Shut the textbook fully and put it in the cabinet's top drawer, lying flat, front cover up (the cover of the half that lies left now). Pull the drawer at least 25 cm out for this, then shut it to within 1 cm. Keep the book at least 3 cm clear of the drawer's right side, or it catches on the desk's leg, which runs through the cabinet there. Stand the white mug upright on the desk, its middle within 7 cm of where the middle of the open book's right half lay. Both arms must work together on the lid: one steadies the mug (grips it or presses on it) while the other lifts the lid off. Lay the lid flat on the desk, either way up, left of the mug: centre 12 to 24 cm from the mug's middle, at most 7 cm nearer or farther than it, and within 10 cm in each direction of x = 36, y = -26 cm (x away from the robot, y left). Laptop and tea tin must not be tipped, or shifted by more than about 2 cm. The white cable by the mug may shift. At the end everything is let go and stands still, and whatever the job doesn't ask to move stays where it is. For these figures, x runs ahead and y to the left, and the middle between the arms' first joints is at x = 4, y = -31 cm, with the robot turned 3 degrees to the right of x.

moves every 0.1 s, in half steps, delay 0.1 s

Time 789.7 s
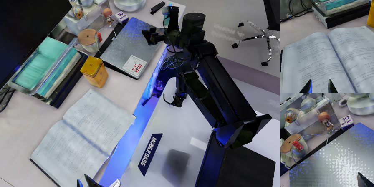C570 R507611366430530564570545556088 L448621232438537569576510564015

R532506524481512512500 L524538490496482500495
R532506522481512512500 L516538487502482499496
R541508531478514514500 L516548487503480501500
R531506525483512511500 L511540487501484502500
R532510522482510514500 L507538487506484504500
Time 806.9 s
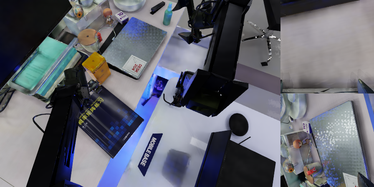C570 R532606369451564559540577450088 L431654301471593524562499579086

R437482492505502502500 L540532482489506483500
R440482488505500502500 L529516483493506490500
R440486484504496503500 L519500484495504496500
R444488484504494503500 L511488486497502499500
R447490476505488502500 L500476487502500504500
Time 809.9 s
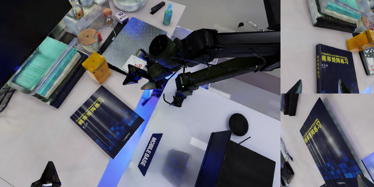C570 R489617302428568486567573514088 L428615240475548584552434554041

R500540453502490499500 L513500495506510495500
R500532464502494499500 L510502506504508498500
R502534470503498501500 L507502505502506499500
R504538469503500501500 L506502504502506499500
R507540470502502499500 L505500504502506499500
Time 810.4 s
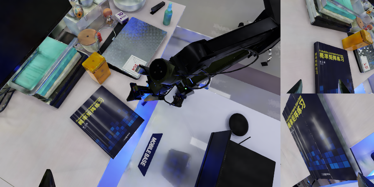C570 R492628291433572480568569522088 L429615237478546586551430550041

R496518484 L505500506502506499500
R495514487499504503500 L505500506
R496516484 L505500504
R498520483501502502500 L505500504
R495514487 L505500504
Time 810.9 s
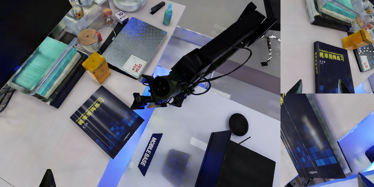C570 R495635287436574480570567523088 L429615237478546586552431550041

R493508490 L505500504
R494506492502504504500 L504500503
R494506492 L504500503
R494508492 L505500504
R494508492499504503500 L505500504
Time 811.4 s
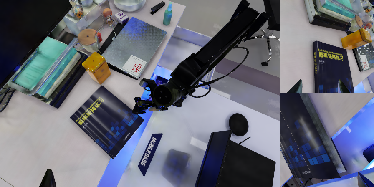C570 R496638284437575481571566524088 L429615238479546586552430549041

R492504493
R491500496
R490496498
R491496500
R491496500
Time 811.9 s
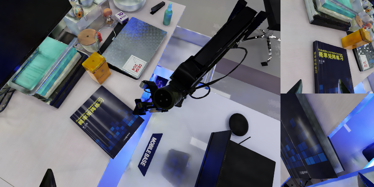C570 R497639283438576481572565523088 L429615238479546587552430549041

R491496500
R491496500
R491498500
R493498499
R495498498
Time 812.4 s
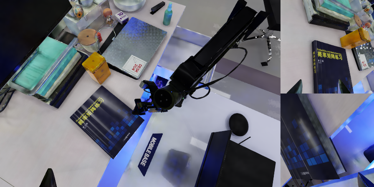C570 R496639283437575481571566523088 L430615238480545587552430548041

R496498500
R496498500
R496498500
R496498500
R496498500
R497498499
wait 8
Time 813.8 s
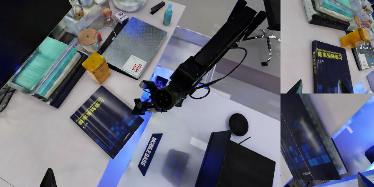C570 R496639283436574481571567523088 L430615238480545587552430548041

R480518492
R462536483500504500500
R458538479
R458528479
R461524482
R464526483
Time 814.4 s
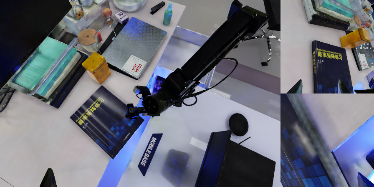C570 R488648281436576485573565522088 L430615238480545587552430548041

R465526484
R465526484
R477510487497496504460
R491494491498496505460
R501488497501498506460
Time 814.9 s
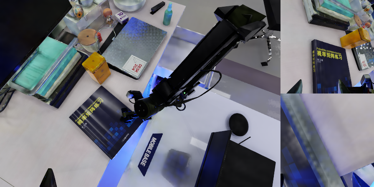C570 R481653279434574483570568522070 L430615238480545587552430548041

R509492504505500504460
R517492507506502508460
R521492510506502512460
R518484509507500514460
R515480508508498516460
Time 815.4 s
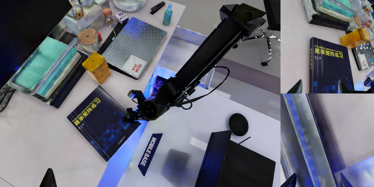C570 R482647278425565484560576525045 L430615238480545587552430548041

R511474503512496519460
R507470501513496520462
R503464496510494524464
R499460494509492527467
R492456488509490527470
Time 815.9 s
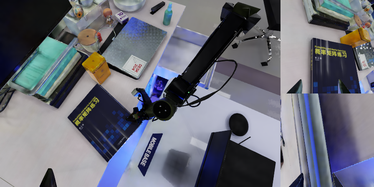C570 R483639277415551485544584533029 L430615238480545587552430548041

R489452483508488529473
R483416489503494528474
R479382490495500525475
R480374497494504519477
R482378500492508515480
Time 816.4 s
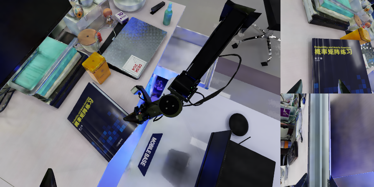C570 R482627275410540482530587540021 L430615238480545587552430548041

R477354503485512523479
R476340506480516526479
R480338517481524525490
R482340530481534525490
R485348546483542524490
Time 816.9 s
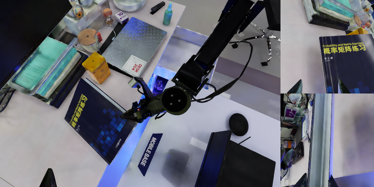C570 R481607275410540484531586540023 L430615238480545587552430548041

R490358555487546523490
R497372569489550522490
R502384582489552522490
R505400592490554525490
R505414589493552526490
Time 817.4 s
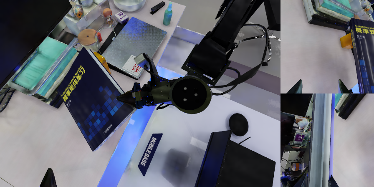C570 R482588284407537506537587532023 L430615238480545587552430548041

R506422582495546525490
R503432559494534523490
R503434555495532525490
R503434555495532525490
R502432557498534526490
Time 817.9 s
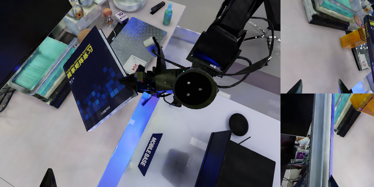C570 R484583293409536520540588527023 L430615238480545587552430548041

R501432558499534528490
R502434555501534529490
R502436553501532529490
R502436553501530529490
R502434553501530529490
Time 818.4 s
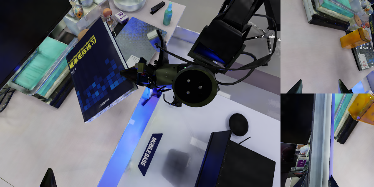C570 R485580297410534526541588525023 L430615238480545587552430548041

R504434552500530527490
R502438548500530527490
R501442542503526528490
R500444538503524528490
R500444538501524529490
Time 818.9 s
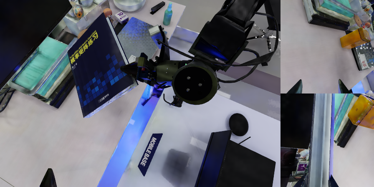C570 R485579299411534529541588523023 L430615238480545587552430548041

R500446538502524526490
R501446538502524526490
R501446538502524526490
R501444538502524526490
R500444538502524526490
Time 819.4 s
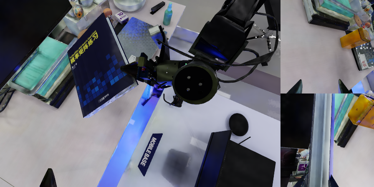C570 R485579299411534529541588523023 L430615238480545587552430548041

R500444538503524528490
R501444538503524528490
R500444536503524528490
R500444536502524526490
R500444538502524526490
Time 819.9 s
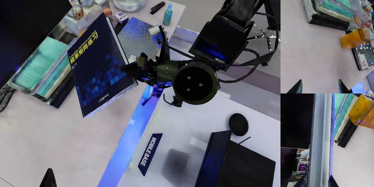C570 R485579299411534529541588523023 L430615238480545587552430548041

R500444538502524526490
R501444538501522529490
R501444538501522529490
R500444536502522526490
R499446534504524525490
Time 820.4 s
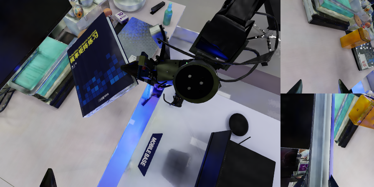C570 R485578300410534529540589522023 L430615238480545587552430548041

R500446536504524525490
R501444538500524527490
R500442538501524529490
R500442538501524529490
R500442538503524528490
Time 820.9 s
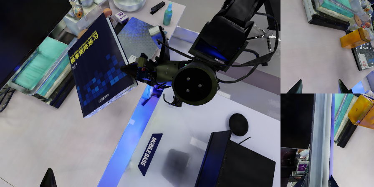C570 R485579299411534529541588523023 L430615238480545587552430548041

R500446538502524526490
R501446538502524526490
R501446538502522526490
R501446538502522526490
R500444536502522526490
R499446534502524526490
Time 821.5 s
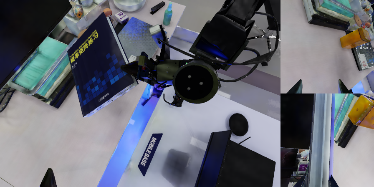C570 R485578300411534529541589522023 L430615238480545587552430548041

R498446535502524526490
R501446538502522526490
R501444538503522528490
R500444536502522526490
R498446535502524526490
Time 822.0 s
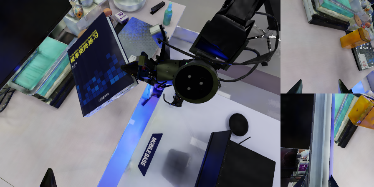C570 R485578300411534529541589522023 L430615238480545587552430548041

R500446536502524526490
R500446536502524526490
R501444538502522526490
R501444538503522528490
R500444536503522528490
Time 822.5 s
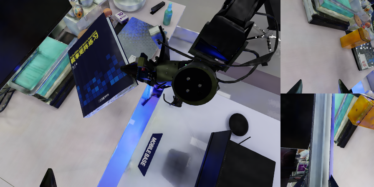C570 R485579299411534530541588523023 L430615238480545587552430548041

R498446535502524526490
R499446537502524526490
R501446538502524526490
R501444538500524527490
R501444538502524526490
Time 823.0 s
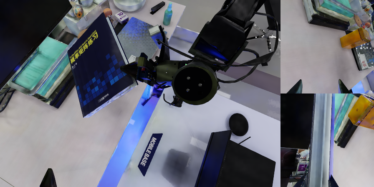C570 R485579299411534530541588523023 L430615238480545587552430548041

R500444536502522526490
R501444538503522528490
R500444536503522528490
R499446537502522526490
R499446537502524526490
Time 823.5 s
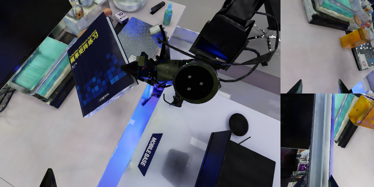C570 R485578300411534529541588523023 L430615238480545587552430548041

R500448536502524526490
R499448534502522526490
R500446536502522526490
R500446536502524526490
R500448536502524526490
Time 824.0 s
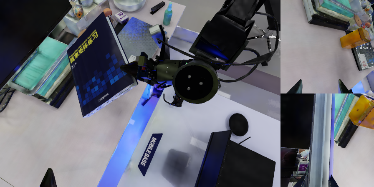C570 R485578299411534529541588523023 L430615238480545587552430548041

R501448538502524526490
R501444538502522526490
R501444538502522526490
R500446536502522526490
R500446536502522526490
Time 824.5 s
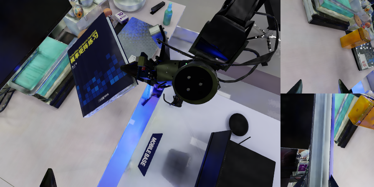C570 R485578300411534530541588523023 L430615238480545587552430548041

R500446536502522526490
R509440565504534529490
R514434594507546530490
R518432601509548531490
R524428607510552533490
R527428610508554532490
R526434599508550529490
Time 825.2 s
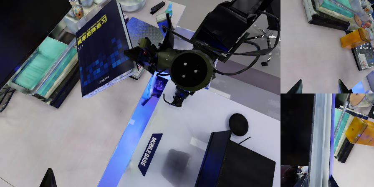C570 R488576311416531544542589516023 L430615238480545587552430548041

R532436601511550526490
R535438603509552527490
R536442596512548523490
R542444591511548521490
R547450591508550520490
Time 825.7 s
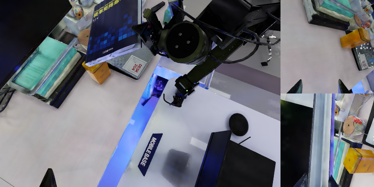C570 R493573328428529563542591506023 L430615238480545587552430548041

R547452582509546518490
R553454576507544519490
R559456575505544518490
R557460572506540517490
R564460568506538517490
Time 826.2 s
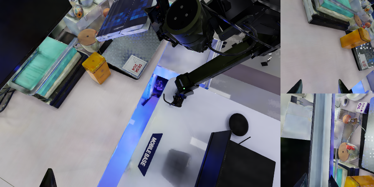C570 R503573343446529579542591495023 L430615238480545587552430548041

R567460565505538518490
R564462559506536517490
R561456558509532518490
R560446559514528522490
R550438553516524523490
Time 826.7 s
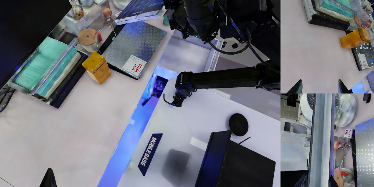C570 R517574356466533588539590482023 L430615238480545587552430548041

R548430550523518519490
R546424550529514517490
R542418546536510513490
R544418538539504505490
R550420531538498496490
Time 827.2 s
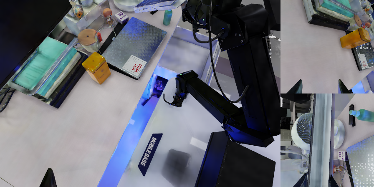C570 R533577367483537591532590470023 L430615238480545587552430548041

R541422524539496489490
R536436513535488484490
R536448504529480483490
R533460499526476480490
R533470494524472481490
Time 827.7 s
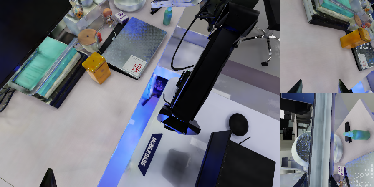C570 R550579370490535593528591469023 L430615238480545587552430548041

R533476490523468484490
R522474491524466485490
R519476493528468488490
R519474497535468489490
R506462504541470492490
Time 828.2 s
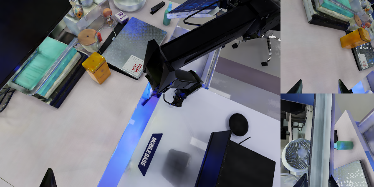C570 R567587367489539591531589466023 L430615238480545587552430548041

R497468508544470493490
R494480510546470497490
R490480512546474501490
R485484514545480500490
R484486517546480499490
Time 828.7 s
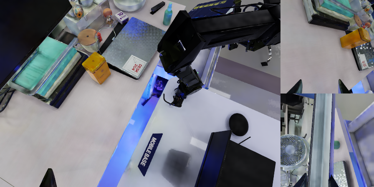C570 R573600365483541590536587467023 L430615238480545587552430548041

R484494517546480499490
R482468518546484501490
R485466519547486503490
R489480522546484501490
R488500520545484504490
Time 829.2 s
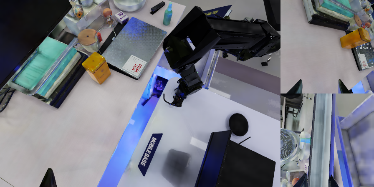C570 R572614364478541588541586470023 L430615238480545587552430548041

R488474520545488504490
R493472522544490502490
R496484522545490504490
R493502522543490505490
R493478522544492507490
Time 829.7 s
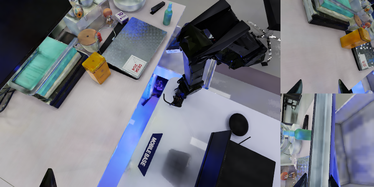C570 R571628364472542586544586473023 L430615238480545587552430548041

R494478523543494505490
R491490527541492506490
R488500529540492509490
R479502533540490509490
R472502537540490509490
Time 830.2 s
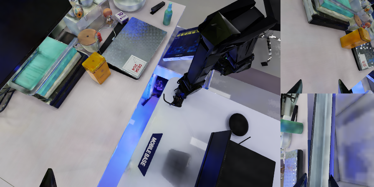C570 R569643365467543584547585476023 L430615238480545587552430548041

R472492537539490511490
R469490536538488512490
R463494537538484512490
R461494534536482513490
R461498529533482512490
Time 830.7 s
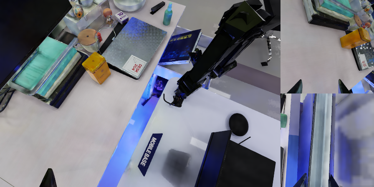C570 R563658369464542583548585478023 L430615238480545587552430548041

R461504529532480510490
R465490525531482509490
R473486518531484509490
R475490513530484510490
R474508507520486508490
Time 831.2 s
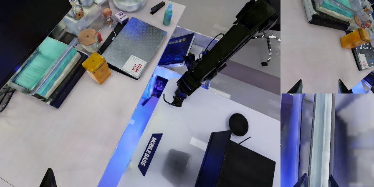C570 R560669372462541583550585481023 L430615238480545587552430548041

R474524502511490508490
R489532497497500511516
R505534493487508514517
R511528495482508509529
R504524495482508509518
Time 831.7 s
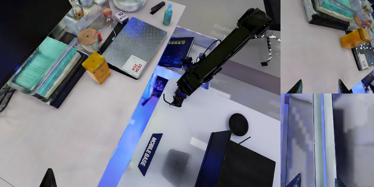C570 R561679372463545581547584474041 L430615238480545587552430548041

R496520502477508507523
R496520505472510503516
R494522505470508502523
R494522505472508503516
R494526505474506507511
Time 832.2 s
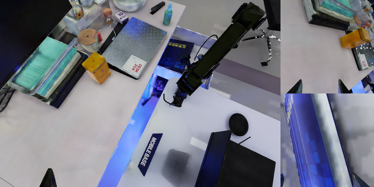C570 R564688372472565570547573451080 L430615238480545587552430548041

R491526505477506507500
R495530498475506504500
R496528493476506501500
R501516479486504503500
R506506468494502505500
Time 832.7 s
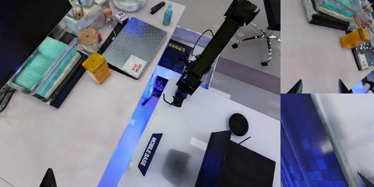C570 R564695373475577559545563437087 L430615238480545587552430548041

R507498461
R504494460500496504500
R498486461498496505500
R492480459495498507500
R484442465494498510500
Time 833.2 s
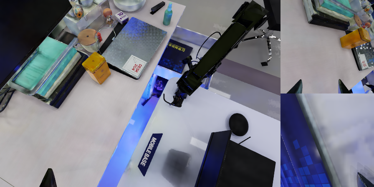C570 R570692368477576561548563438087 L430615238480545587552430548041

R476410472491500514500
R484404472489498517500
R496414475487496518500
R527428482489488517500
R553436493494480514500
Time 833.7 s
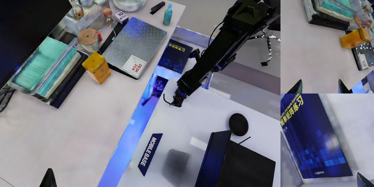C570 R574672364475578557547561436087 L430615238480545587552430548041

R554450495496478513500
R545460495498480514500
R541468497497482513500
R523476497498488510500
R517480498500490509500
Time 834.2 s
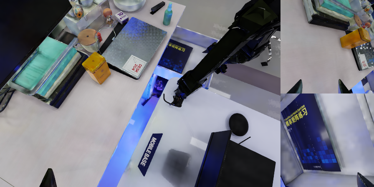C570 R590663365464579550552561441087 L430615238480545587552430548041

R519480497500492509500
R522480500499492507500
R515482499500492509500
R508484498500494509500
R504486498502496508500
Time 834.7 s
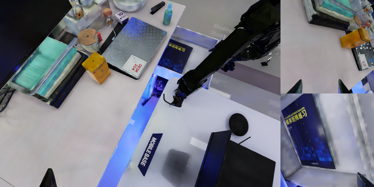C570 R596660365459579546555561443087 L430615238480545587552430548041

R504486500501498506500
R505488502501498506500
R505488502501498506500
R504488500501498506500
R499488498503498505500
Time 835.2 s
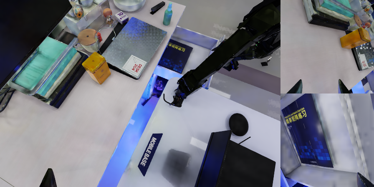C570 R600659365457579544556561444087 L430615238480545587552430548041

R493490499503500505500
R491492500503500505500
R492492502503500505500
R492492502503500505500
R492492502503502505500
